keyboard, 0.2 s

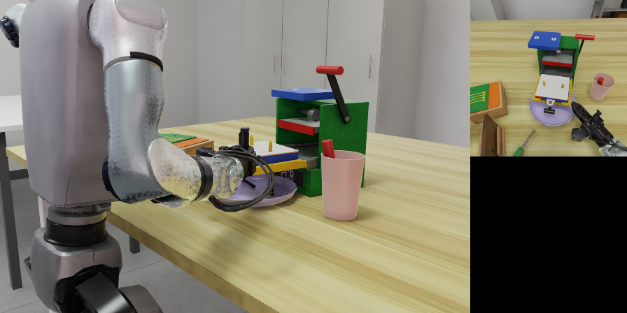R 24 181 820, 29 0 96, 2 100 0, 8. L -247 160 1109, 56 21 80, -15 -93 34, 23. Camera 291, 0 22 97, 100 0 0

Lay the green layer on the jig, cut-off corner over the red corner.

R> x1 L> a9 f5 s5 i8 j2
